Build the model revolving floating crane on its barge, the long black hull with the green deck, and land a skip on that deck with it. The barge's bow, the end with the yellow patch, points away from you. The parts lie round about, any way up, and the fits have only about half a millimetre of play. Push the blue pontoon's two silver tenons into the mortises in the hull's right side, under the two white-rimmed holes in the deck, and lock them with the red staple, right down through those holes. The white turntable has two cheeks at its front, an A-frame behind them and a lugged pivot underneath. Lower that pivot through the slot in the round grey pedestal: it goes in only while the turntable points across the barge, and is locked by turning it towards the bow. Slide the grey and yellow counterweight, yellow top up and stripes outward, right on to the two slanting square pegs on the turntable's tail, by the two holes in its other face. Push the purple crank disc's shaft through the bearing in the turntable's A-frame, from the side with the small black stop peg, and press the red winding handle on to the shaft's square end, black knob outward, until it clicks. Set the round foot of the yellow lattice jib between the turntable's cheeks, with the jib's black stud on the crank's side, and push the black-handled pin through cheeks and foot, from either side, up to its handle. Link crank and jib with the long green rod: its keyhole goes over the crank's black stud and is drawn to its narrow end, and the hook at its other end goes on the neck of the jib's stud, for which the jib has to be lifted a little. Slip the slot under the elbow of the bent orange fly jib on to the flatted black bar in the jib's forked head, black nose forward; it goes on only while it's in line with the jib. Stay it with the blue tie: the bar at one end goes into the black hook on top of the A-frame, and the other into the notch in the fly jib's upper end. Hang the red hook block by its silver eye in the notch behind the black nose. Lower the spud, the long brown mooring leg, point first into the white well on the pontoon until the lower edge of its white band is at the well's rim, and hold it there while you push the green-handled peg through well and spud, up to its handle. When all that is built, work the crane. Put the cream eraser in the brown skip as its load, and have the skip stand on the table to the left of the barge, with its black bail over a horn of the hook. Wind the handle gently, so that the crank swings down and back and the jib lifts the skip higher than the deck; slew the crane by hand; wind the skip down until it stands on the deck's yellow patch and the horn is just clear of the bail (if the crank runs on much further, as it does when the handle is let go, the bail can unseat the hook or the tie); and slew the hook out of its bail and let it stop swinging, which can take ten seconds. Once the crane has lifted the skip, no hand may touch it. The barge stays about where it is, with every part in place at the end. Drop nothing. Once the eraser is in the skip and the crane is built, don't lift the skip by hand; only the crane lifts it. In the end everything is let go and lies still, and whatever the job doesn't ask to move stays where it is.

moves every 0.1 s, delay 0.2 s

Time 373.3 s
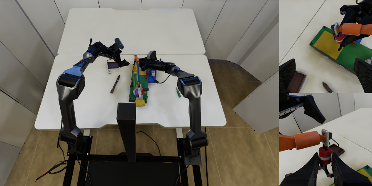C560 R498703424408516536539526588020 L481695424558572538549506413099

R498497498
R498497499
R498497499
R498498499
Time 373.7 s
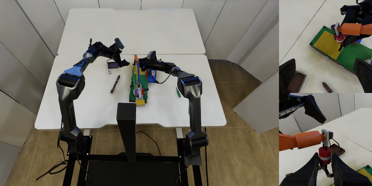C560 R498702424408515536539526588020 L481695424558572538549506413099

hold
hold
hold
hold
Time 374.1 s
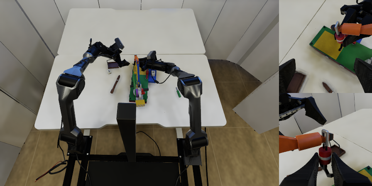C560 R498702424408514536538527588020 L481695424558572538549506413099

R500501501504500501490
R499501502508500501490
R499503503511500502490
R499507504512500502490
R500510505512501502490
R500510505512501501490
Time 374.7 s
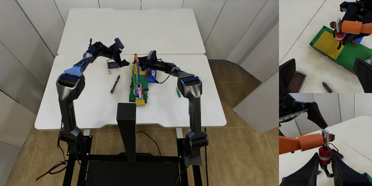C560 R498700425407509537538518591020 L481695424558572538549506413099

R500509506512501501490
R501508506513501502490
R500506505509500501490
R500505503505500501490
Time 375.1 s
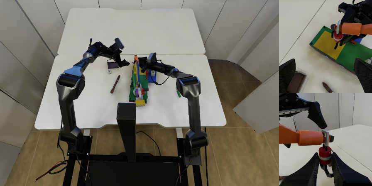C560 R498702426408502538538506592020 L481695424558572538549506413099

R499504502
R499504501
R499505501
R500505501
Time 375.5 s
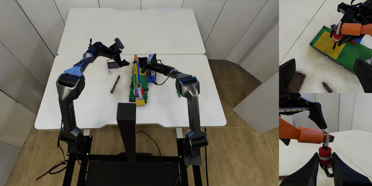C560 R498702426408499538538500592020 L481695424558572538549506413099

R500504501
R500502501
hold
hold
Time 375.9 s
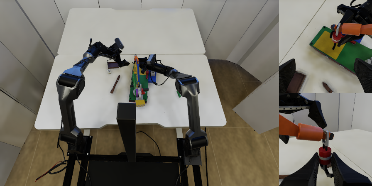C560 R498703427408499538538500592020 L481695424558572538549506413099

hold
hold
R500500500500500500514
R500500500500500500512
R512501496500500500508
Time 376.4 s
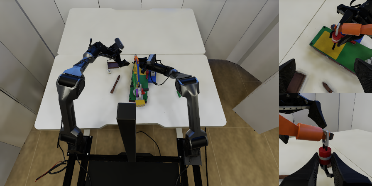C560 R498703427408499538538500592021 L481695424558572538549506413099

R523502491
R534500495499506498500
R539496500500511496500
R540493509499518493500
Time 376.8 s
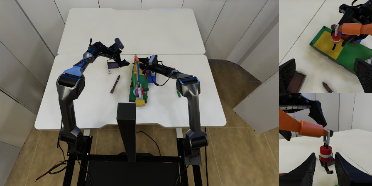C560 R501704425408499539539501592030 L481695424558572538549506413099

R542494518498525491500
R549501522495530488500
R556506522493533485500
R563513517489534483500
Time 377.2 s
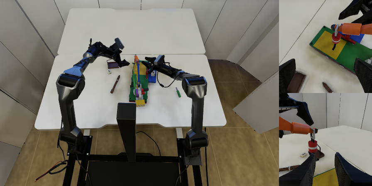C560 R514701427417504555555499583030 L481695424558572538549506413099

R566517512487534482500
R568522503483532481500
R569526495481530481500
R568529485477527481500
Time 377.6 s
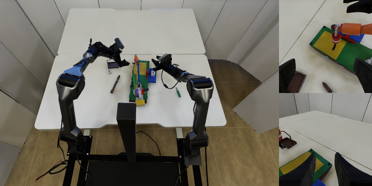C560 R532704432444524579581495558030 L481695424558572538549506413099

R567531478475525481500
R563532468471522483500
R559532460469520484500
R552529452466517487500
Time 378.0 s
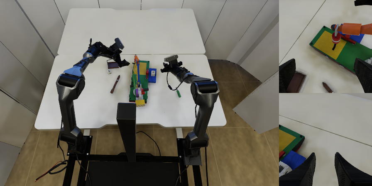C560 R555713427480555581594487532030 L481695424558572538549506413099

R547527446465515488500
R535523440462511491500
R527517438462509494500
R518509438462505497500
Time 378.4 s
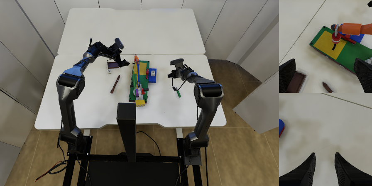C560 R568721414500580560596484521030 L481695424558572538549506413099

R512505438463503500500
R505503444467500502500
R501502450471499504500
R500511465479498503500
